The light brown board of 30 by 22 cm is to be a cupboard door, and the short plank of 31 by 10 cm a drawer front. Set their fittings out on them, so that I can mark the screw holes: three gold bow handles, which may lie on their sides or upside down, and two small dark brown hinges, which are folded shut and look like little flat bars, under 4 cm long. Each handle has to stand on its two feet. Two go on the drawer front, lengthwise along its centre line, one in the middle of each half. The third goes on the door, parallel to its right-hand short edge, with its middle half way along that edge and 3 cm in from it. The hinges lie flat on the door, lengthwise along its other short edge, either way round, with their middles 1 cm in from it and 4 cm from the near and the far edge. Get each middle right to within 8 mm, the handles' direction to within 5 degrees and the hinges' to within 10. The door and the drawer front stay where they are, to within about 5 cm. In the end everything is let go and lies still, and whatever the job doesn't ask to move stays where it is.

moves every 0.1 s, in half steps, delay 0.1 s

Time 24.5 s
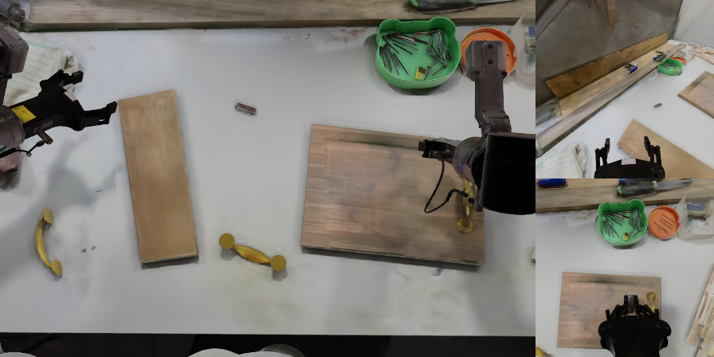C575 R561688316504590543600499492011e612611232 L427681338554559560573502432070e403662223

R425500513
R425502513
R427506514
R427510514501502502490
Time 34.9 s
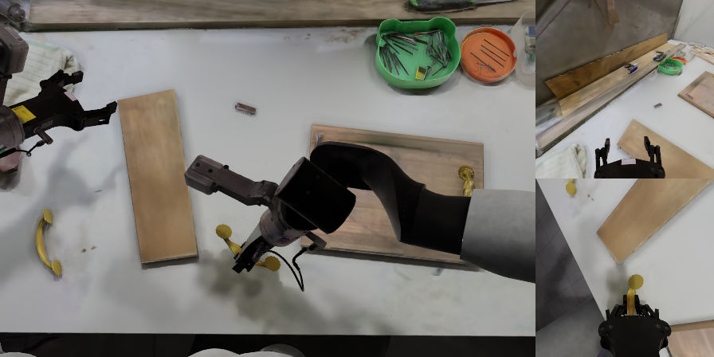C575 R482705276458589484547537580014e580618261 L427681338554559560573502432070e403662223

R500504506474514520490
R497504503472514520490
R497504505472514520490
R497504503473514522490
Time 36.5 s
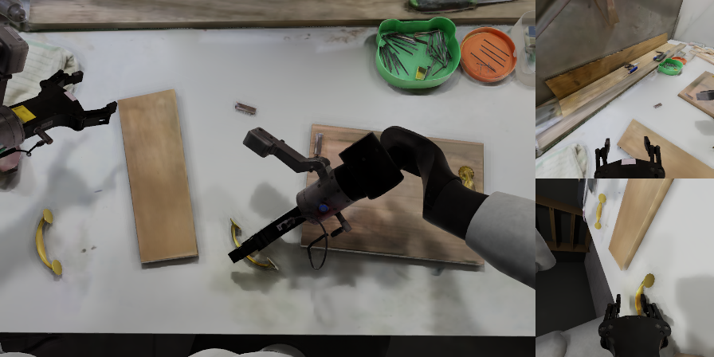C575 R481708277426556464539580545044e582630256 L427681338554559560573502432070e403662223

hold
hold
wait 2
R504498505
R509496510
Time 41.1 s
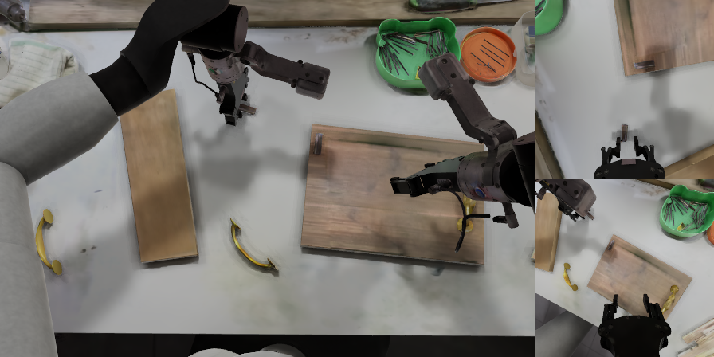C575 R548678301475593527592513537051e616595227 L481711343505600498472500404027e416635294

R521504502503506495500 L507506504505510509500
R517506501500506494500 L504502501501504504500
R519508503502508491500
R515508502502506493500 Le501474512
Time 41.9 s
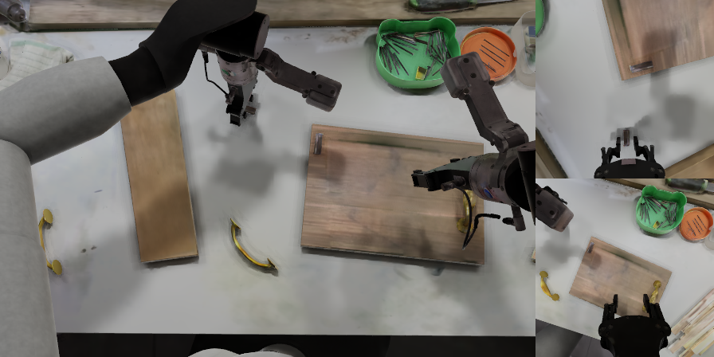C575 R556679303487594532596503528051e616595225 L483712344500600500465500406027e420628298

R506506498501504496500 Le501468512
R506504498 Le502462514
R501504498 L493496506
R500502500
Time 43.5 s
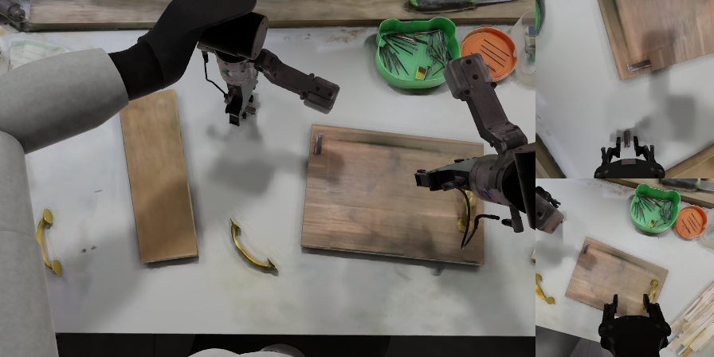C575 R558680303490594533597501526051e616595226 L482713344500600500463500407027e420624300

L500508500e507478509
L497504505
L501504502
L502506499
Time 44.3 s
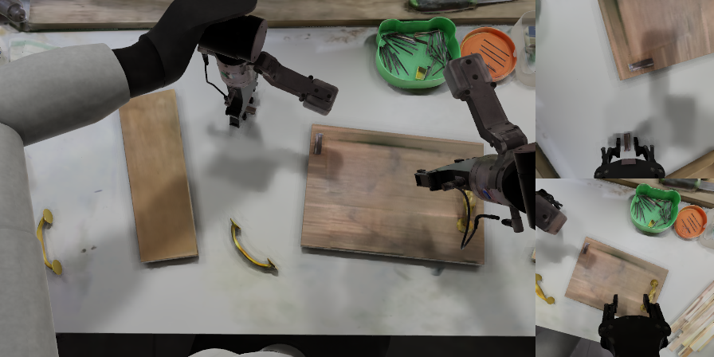C575 R558680303490594533597501526051e616595226 L482715344501600500463500407027e421621301

hold
hold
hold
L500504500500500500473
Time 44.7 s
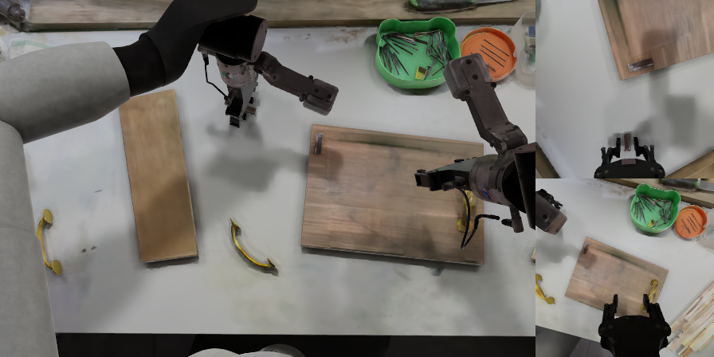C575 R558680303490594533597501526051e616595226 L482715344501600500463500407027e422620302

L500506500500500500473
L499506498500500500485
L499504498500500500490
L499496498498500501490
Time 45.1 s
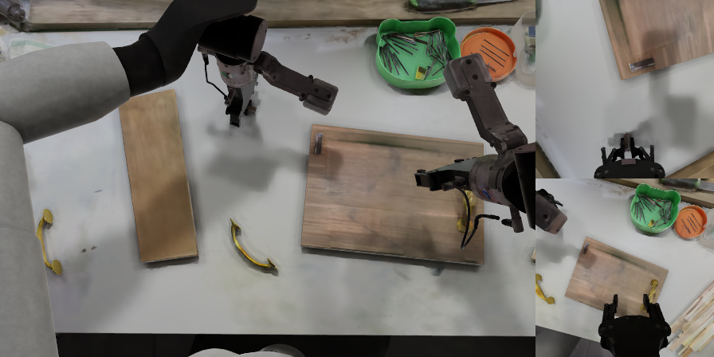C575 R558680303490594533597501526051e616595226 L483715344501600500463500407011e422620302

L499486498498500501490
L502472499
L501460502
L501472502e497474503
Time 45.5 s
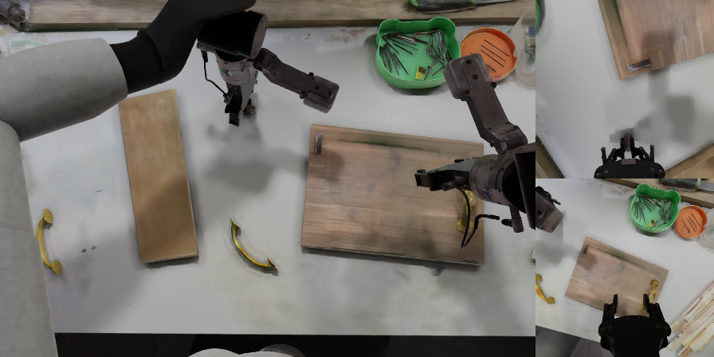C575 R558680303490594533597501526051e616595226 L482712344500600499463499407011e421618302

L501490502e501482504
hold
hold
hold
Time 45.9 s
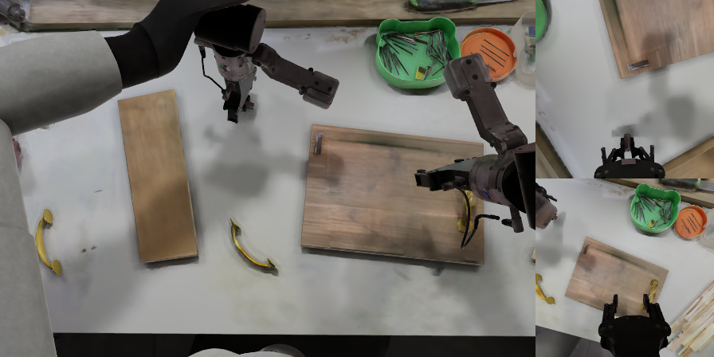C575 R558680303490594533597501526051e616595226 L482710344501600499463499407011e421615302

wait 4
L508496485500512500490
L515492471500522500490
L521488457500530500490
L523486448502534501490
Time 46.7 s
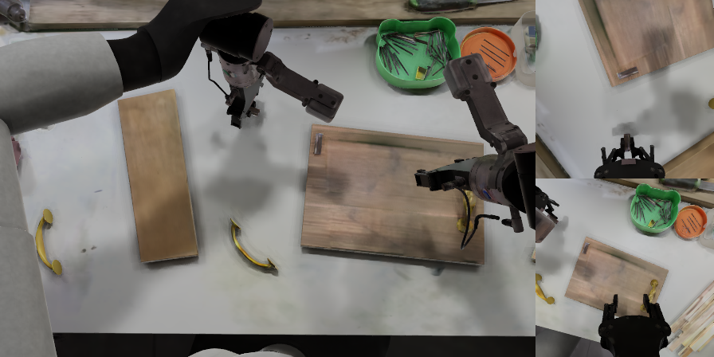C575 R558680303490594533597501526051e616595226 L485709340501600499453500412011e421614302

L526488443501536502490
L525488441500536500490
L528490444500534500490e510474506
L527490442500532500490e515472508
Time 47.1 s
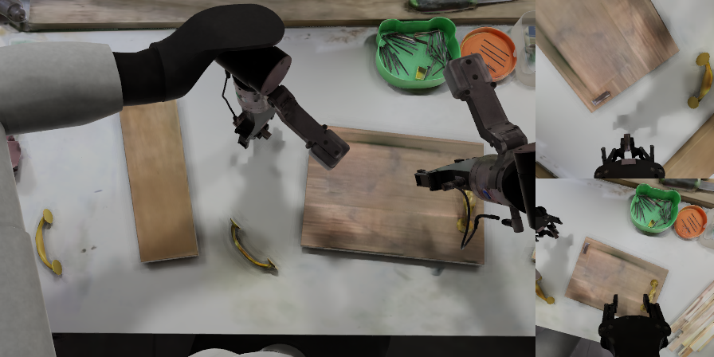C575 R558680303490594533597501526051e616595226 L490706328501600499432500426011e421612303

L528490444502534501490
L527492442502534499490
L529494440500534500490
L527496442500534500490
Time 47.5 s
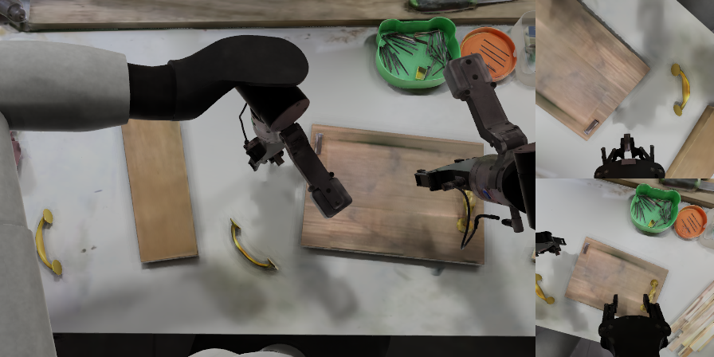C575 R558680303490594533597501526051e616595226 L496705316501600500417500444011e424608304

L529498442500536500490
L527498442501536502490e536478509
L527500442501536502490e540476510
L527500447502538499490
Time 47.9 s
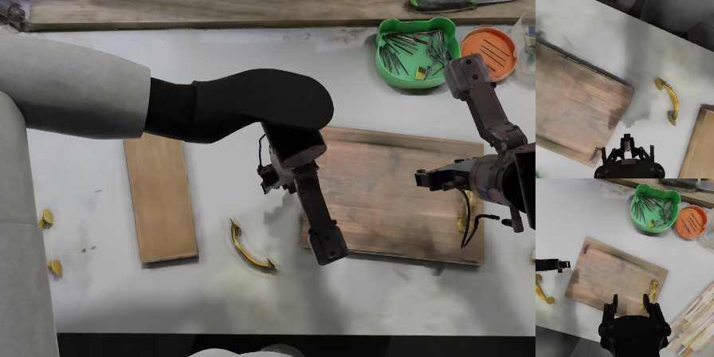C575 R558680303490594533597501526051e616595226 L502704304500600500406500467011e429606306

L524504452500538500490
L521506455500538500490
L518510462502536499490
L517512464500534500490e538488504
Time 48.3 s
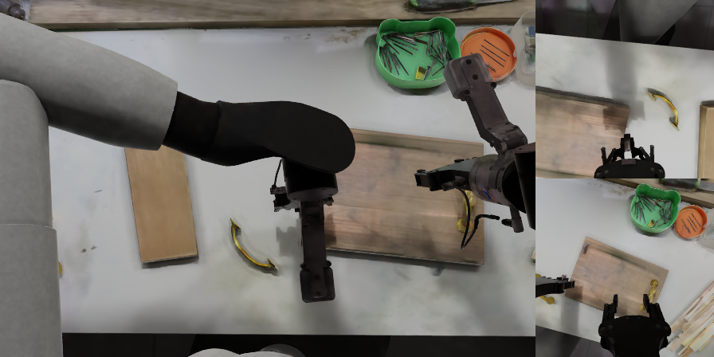C575 R558680303490594533597501526051e616595226 L507705295501600500400501494011e436604307

L511512474501530502490e534486503
L506510486502524501490
L503512495500512500490
L502516499
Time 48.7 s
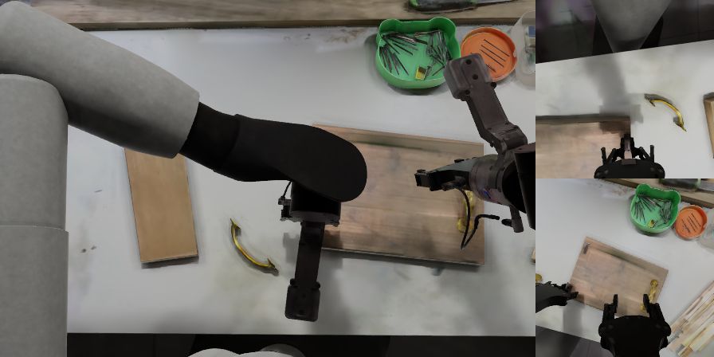C575 R558680303490594533597501526051e616595226 L509707290500600500401500513011e442603307

L501516502
L498512501
L498506501502500499514e506494500
L500504500502500499510e506492500
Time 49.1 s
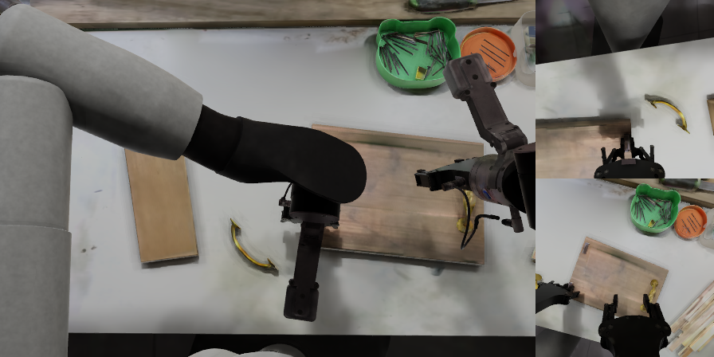C575 R558680303490594533597501526051e616595226 L509710290501600500401501514012e442604307

L501500502500500500508
hold
hold
hold
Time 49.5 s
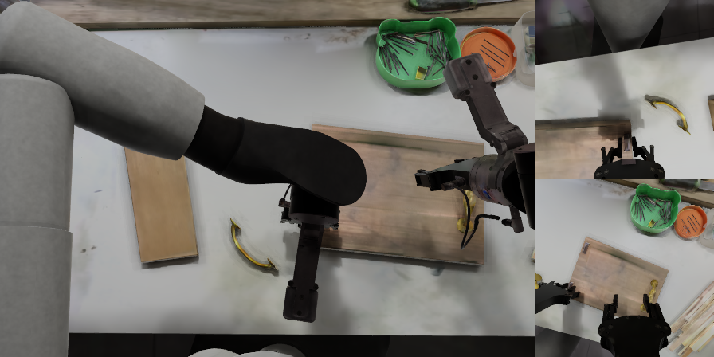C575 R558680303490594533597501526051e616595226 L509710289501600500401501514020e443603307

L499496502
L501494502
L500480500
L499468498
L502460501
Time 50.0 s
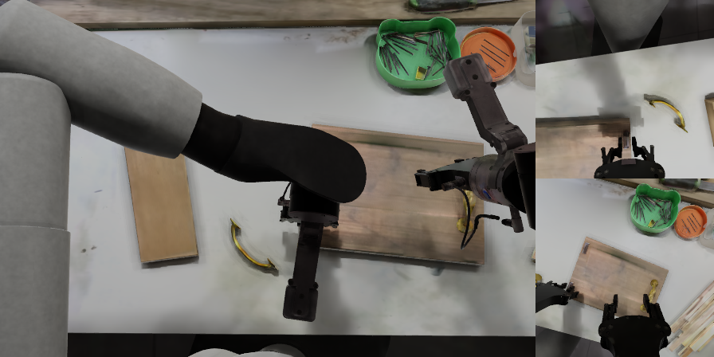C575 R558680303490594533597501526051e616595226 L509708290500600500401500514020e442601307

L502458501
L502474501
L502490499e504486499
Le506492500
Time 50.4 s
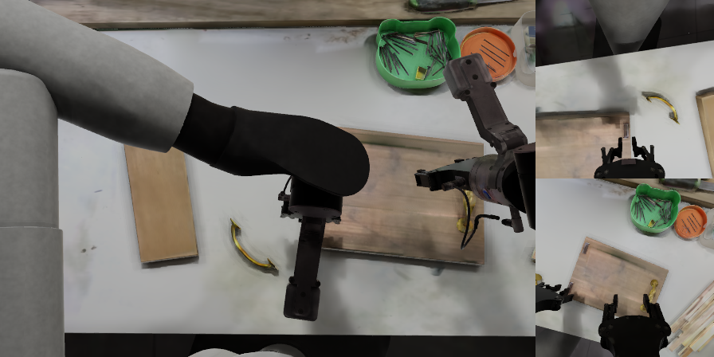C575 R558680303490594533597501526051e616595226 L509701290501600500401501513020e441598307

hold
hold
hold
L488502493496490499505
L478504488491480498505
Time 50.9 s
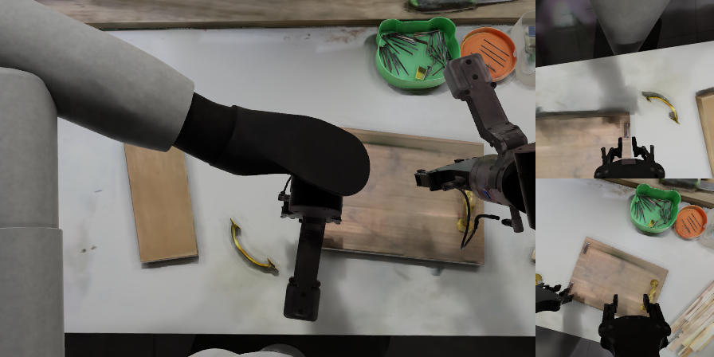C575 R558680303490594533597501526051e616595226 L509701290501600500401501512021e440597307

L465504481486472496500
L458502476484468494500
L454500476483466492500
L452500476485464492500
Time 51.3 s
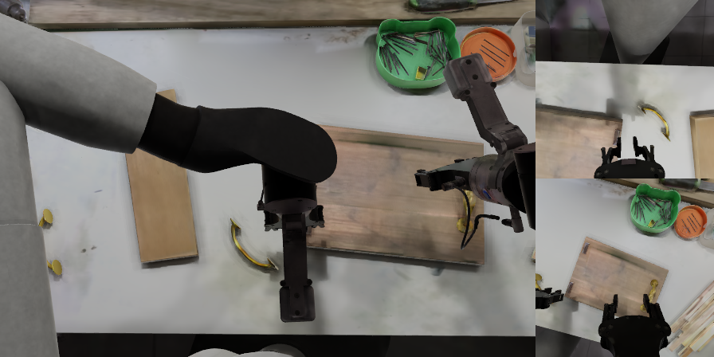C575 R558680303490594533597501526051e616595226 L502702286505599491400505492024e429599305

L449502475485464490500
L449502473485466490500
L451504474485466490500
L456504477487468489500
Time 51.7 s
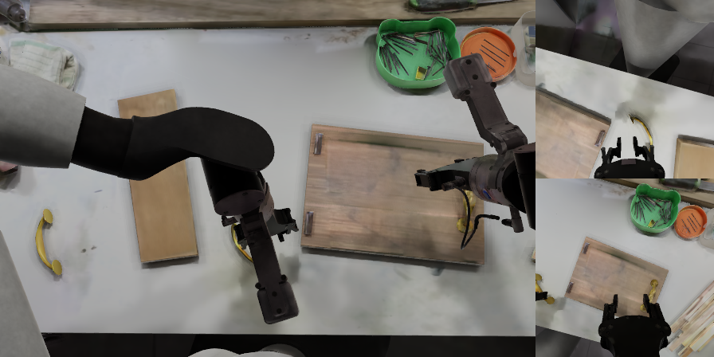C575 R558680303490594533597501526051e616595226 L493702281516597483406510467024e412602300

L470504483492478494500
L477506486492480494500
L480506487493480491500e449518460
L476508488493480491500e449518458
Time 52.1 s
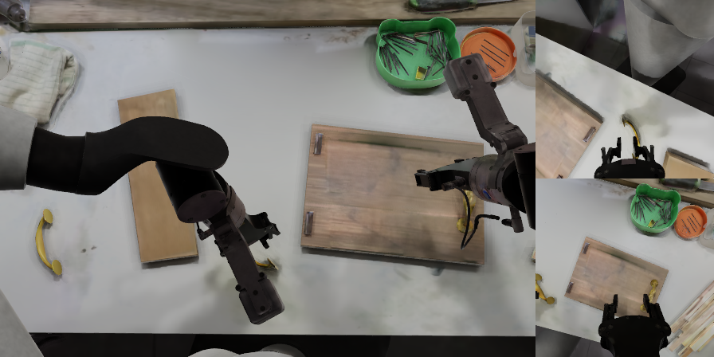C575 R558680303490594533597501526051e616595226 L487703278525595481413513452024e400604293

L485504492494486493500
L490506494495488495500
L492508494496488495500
L490508493496488495500
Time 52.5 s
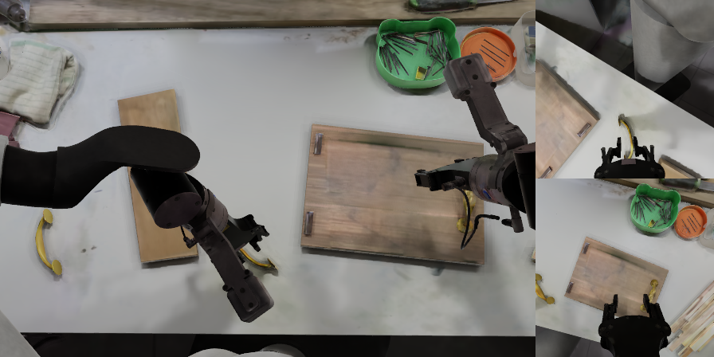C575 R558680303490594533597501526051e616595226 L484704277531593481420515443024e393606286

L490508494496488495500
L493508496496488495500
L492508494496488495500
L494506493498492499500
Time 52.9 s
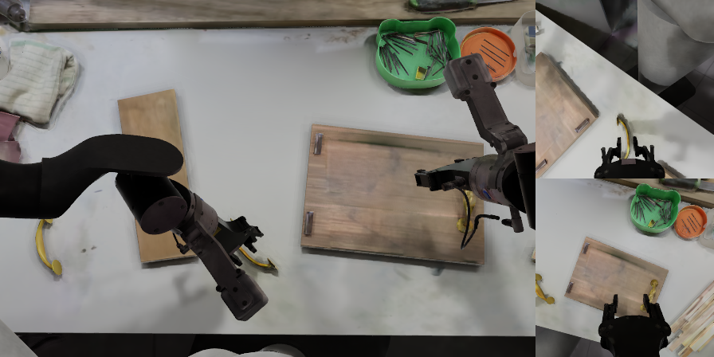C575 R558680303490594533597501526051e616595226 L483705276536591482425517436024e389607283

L496502495
hold
hold
hold
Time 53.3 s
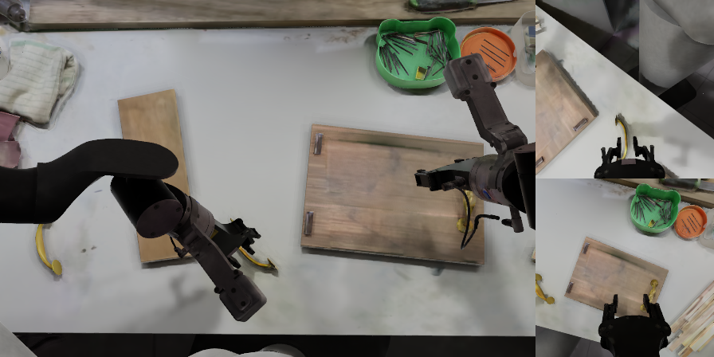C575 R558680303490594533597501526051e616595226 L482706275537591482427517434024e389607282

hold
L503524503
L506546507
L501538504
L500520500
L502512499
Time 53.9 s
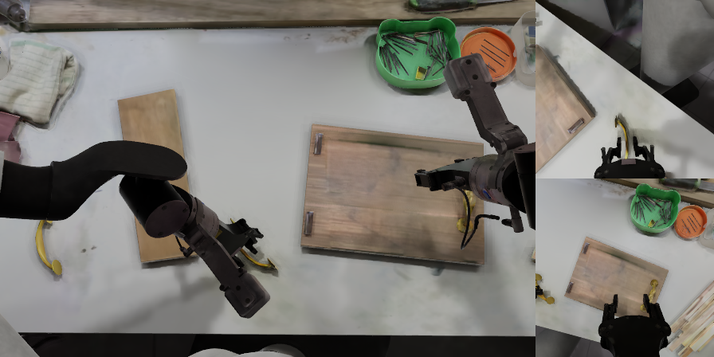C575 R558680303490594533597501526051e616595226 L483712276537591482427516434024e391609285

L500514500500500500484
L499514502500500500484
L498508501500500500481
L500504500500500500490
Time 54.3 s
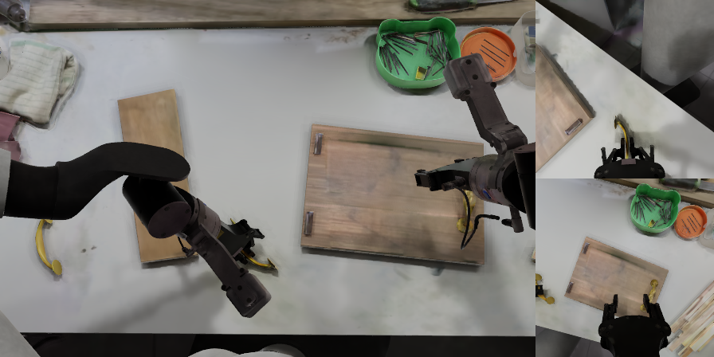C575 R558680303490594533597501526051e616595226 L484714276537591482427517434009e392610286

L500502500500500500494
L498502501500500500494
L498502501500500500494
L498492501
L498484501
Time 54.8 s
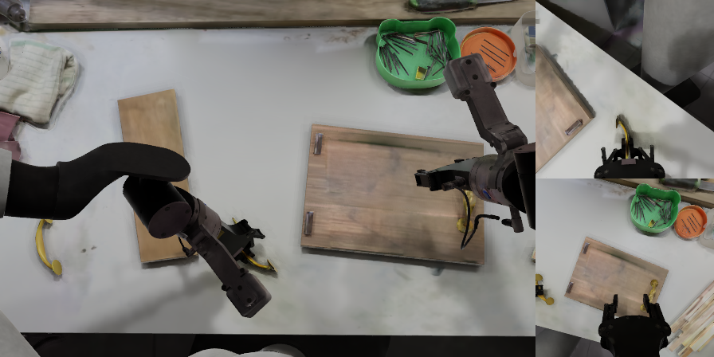C575 R558680303490594533597501526051e616595226 L484714276537591482427517434007e392610285

L501462502
L503446503
L505462505
L504486505
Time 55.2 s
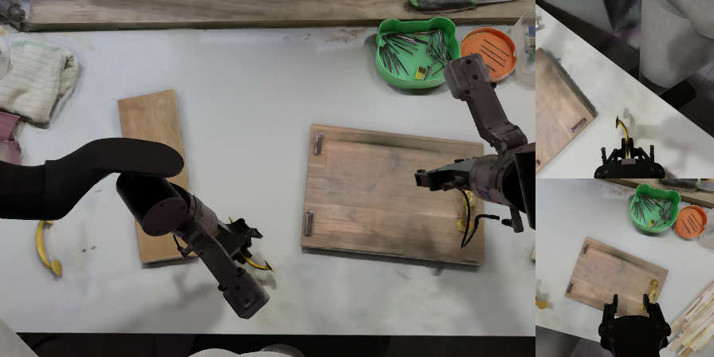C575 R558680303490594533597501526051e616595226 L483707276537591481427516434007e390608283

L501496504
L501496504
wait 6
L493496510497490503494
L485490521493478506494
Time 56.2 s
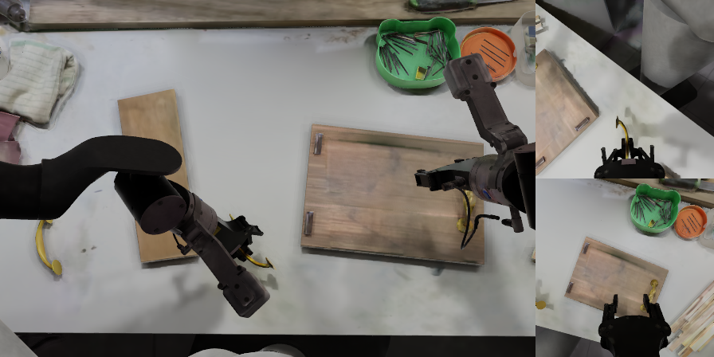C575 R558680303490594533597501526051e616595226 L483706277537591482428516433007e389607282

L477488538492470508494
L471486544491466511494
L468486548488462510494
L470486548488462508494
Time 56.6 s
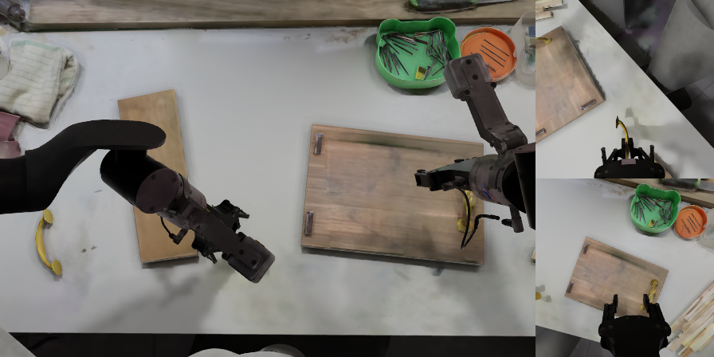C575 R558680303490594533597501526051e616595226 L478703282535592482443506418007e386606279

L467488551490462509494
L468488550488464508494
L468488550487464506494
L467490553487462506494
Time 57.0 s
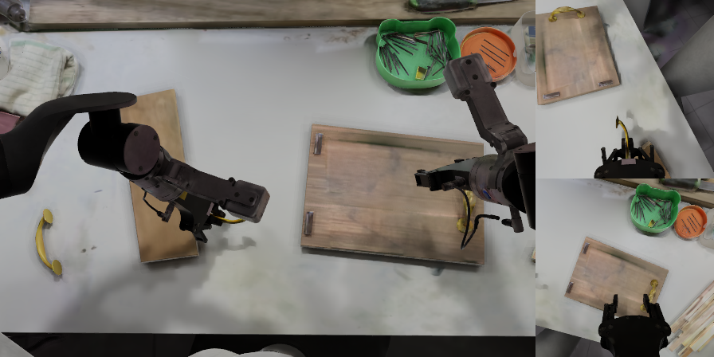C575 R558680303490594533597501526051e616595226 L472700291535592482467494406007e383605275

L466492549487462504494
L466494549487462504494
L465494547487462504494
L467494547486464502494
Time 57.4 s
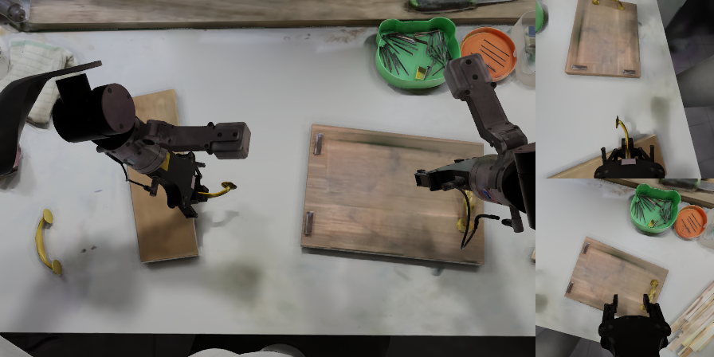C575 R558680303490594533597501526051e616595226 L466698300538591482494483402007e382604272

L467496545485462500494
L467498545485462500494
L468498542485462500494
L470500542485462498494
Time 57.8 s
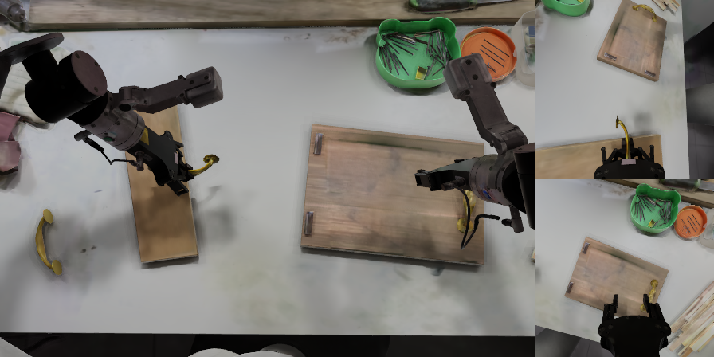C575 R558680303490594533597501526051e616595226 L460697309543589482520472406007e381604271

L470502540486464496494
L469502538486464496494
L472504533486462496494
L474504532486462496494
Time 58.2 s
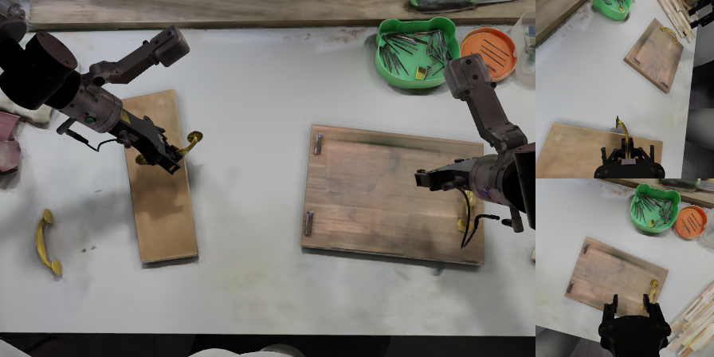C575 R558680303490594533597501526051e616595226 L456696317551585486542461418007e380605269

L473506528486464494494
L475506528488464493494
L476506525488462493494
L477506523487462491494
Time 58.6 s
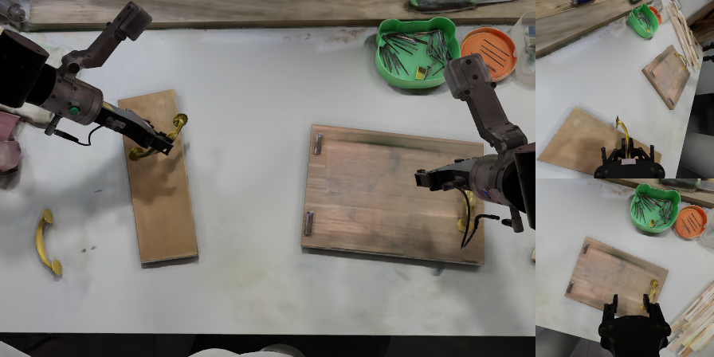C575 R558680303490594533597501526051e616595226 L452696323559580493559451436007e379605267

L477508521489464491494
L478510519491464490494
L481512514490464488494
L480512512490464488494
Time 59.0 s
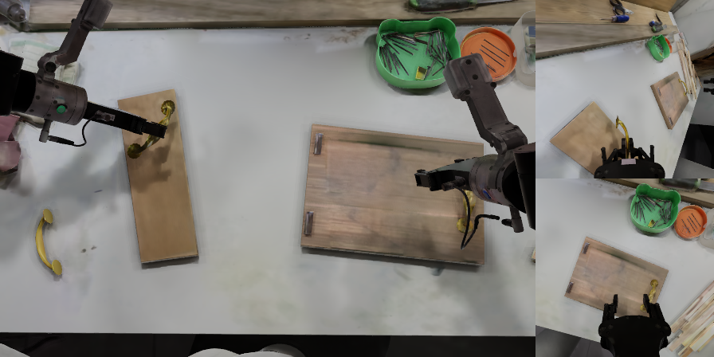C575 R558680303490594533597501526051e616595226 L449696328567574504568441458007e377605264

L482512511490464488494
L484512509492464488494
L487512506494464487494
L488512503494464487494
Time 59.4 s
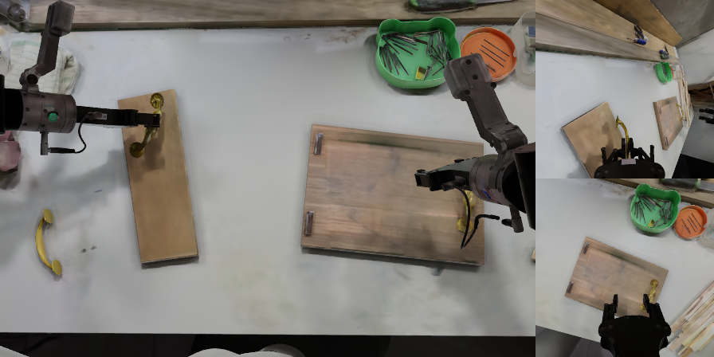C575 R558680303490594533597501526051e616595226 L446697332571567520570432480007e376605260

L490512501494464487494
L491512498496464485494
L493512496498466484494
L495512495498466486494
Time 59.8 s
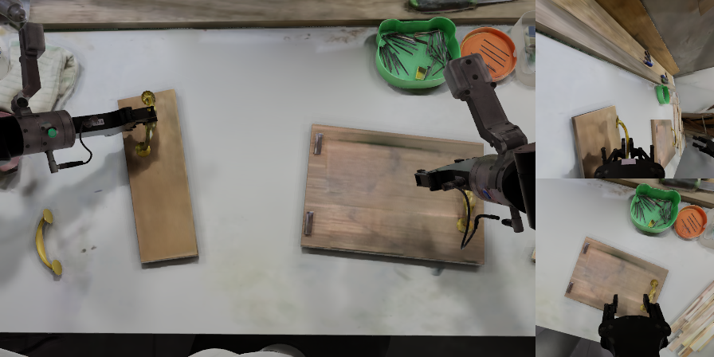C575 R558680303490594533597501526051e616595226 L445698334571559538565424499007e374604256

L496510495499470488494e500488500
L498510492497476490494e501490504
L499520488497488497494
L501526489
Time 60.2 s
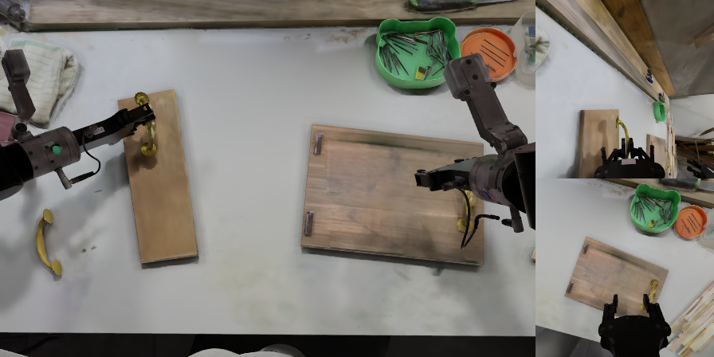C575 R558680303490594533597501526051e616595226 L444699334566554552557419512007e374603255

L503520495
L498518494
L499510496498502501540
L499506496498500501540
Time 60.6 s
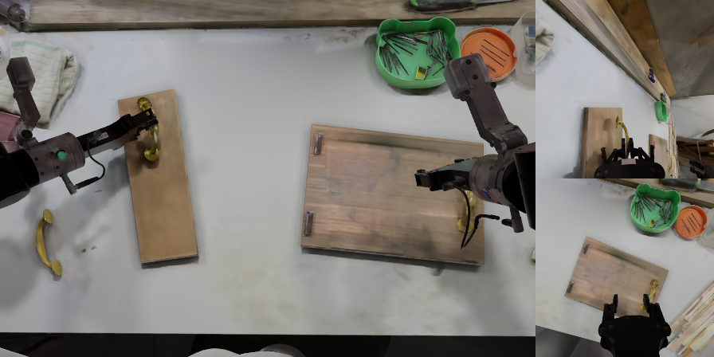C575 R558680303490594533597501526051e616595226 L444702334566554552557418512010e375603257

L499504498500500500539
L499504498500500500520
L499506496498500501508
L499504496
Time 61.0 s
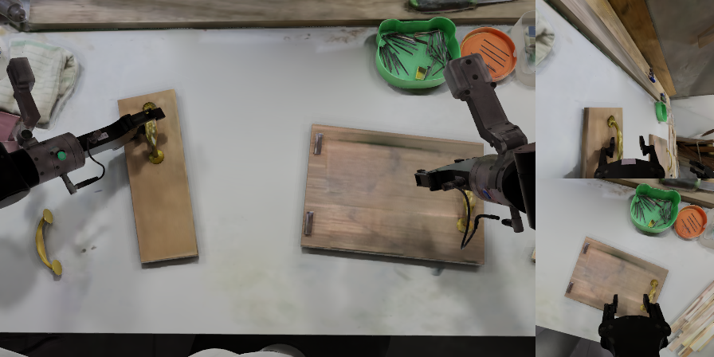C575 R558680303490594533597501526051e616595226 L444702334566554552557418512052e375604257

hold
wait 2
L493498498
L487496497
L474494497
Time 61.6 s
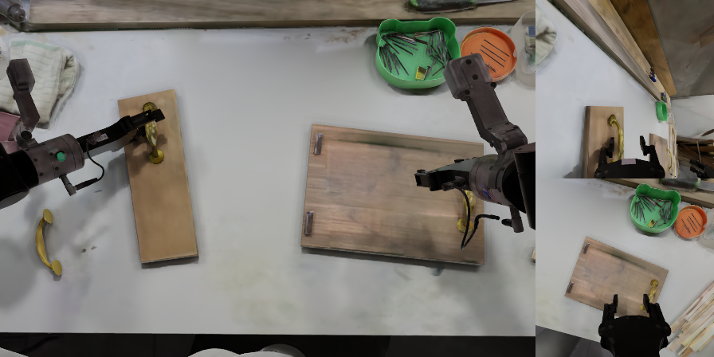C575 R558680303490594533597501526051e616595226 L444702333566554552556418512053e374603257

L467492495
L472478495497500518500
L483466499495500533500
L498444507497500532500
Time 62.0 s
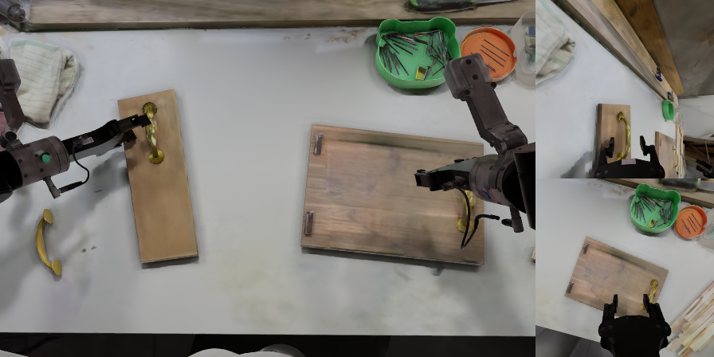C575 R558680303490594533597501526051e616595226 L437701331561562550564425515053e373601252

L499446504495502533500
L502462508499502519500
L505478509
L499496502
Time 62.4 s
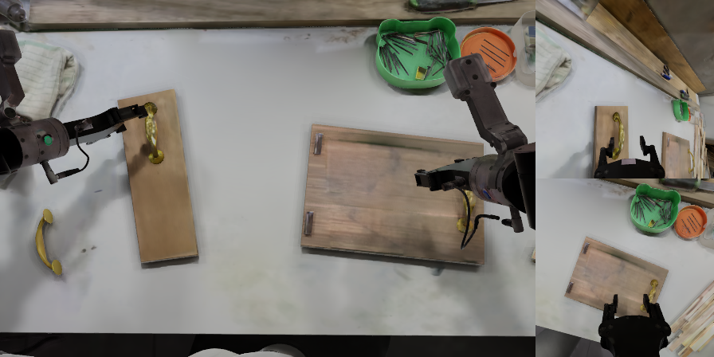C575 R558680303490594533597501526051e616595226 L437693332549573547576438517053e372598245

L499496502
L501496502
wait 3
L486502487499500504472
L474506474496500509472
L463512458493502510481
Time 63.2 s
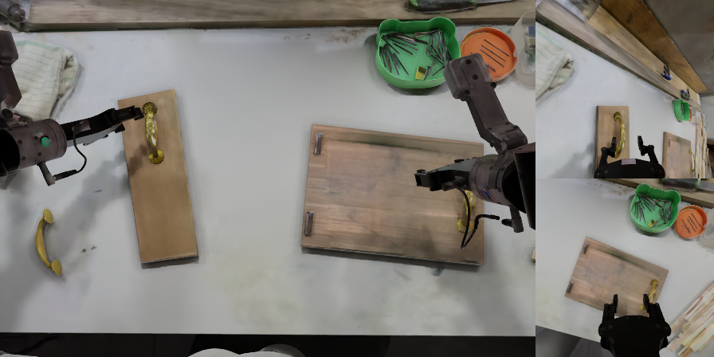C575 R558680303490594533597501526051e616595226 L436693331548573547577439517045e372597244

L459512449493502512495
L454512448493502512500
L456512446493502510500
L454512446493500510500
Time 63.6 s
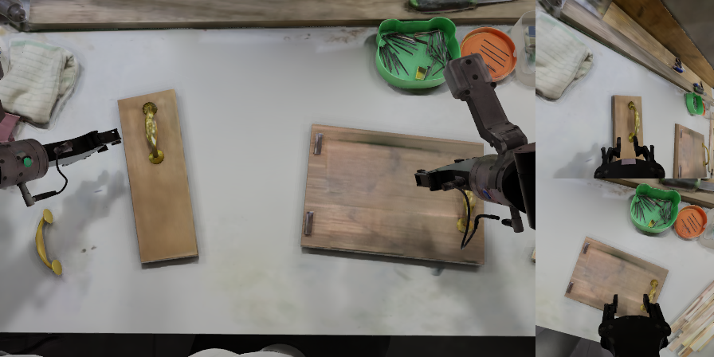C575 R558680303490594533597501526051e616595226 L427695321542580543583447518026e372593237

L455514444493500510500
L455514444493502512500
L455514444491500511500
L455514444491500511500e510462485
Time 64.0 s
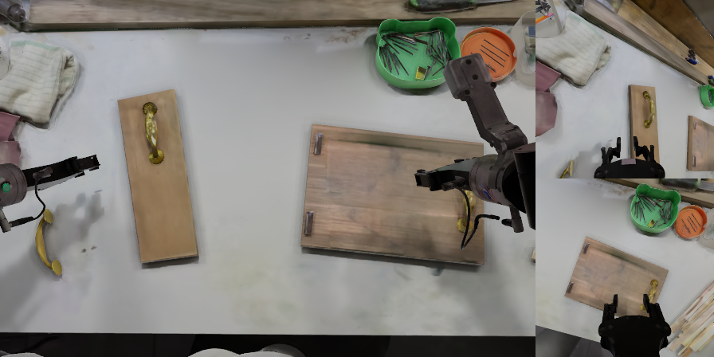C575 R558680303490594533597501526051e616595226 L418697311535585539587455519026e373588230

L455514444493500510500e512458490
L453514445493502512500
L454514446491502513500
L456514446491500513500
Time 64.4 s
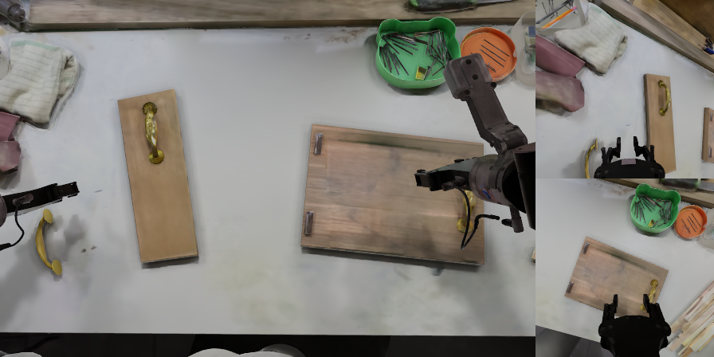C575 R558680303490594533597501526051e616595226 L409700301528589535591463520026e375581227

L455516444491500513500
L473510464493500506500e511468518
L476510467492500508500
L472512468494500510500
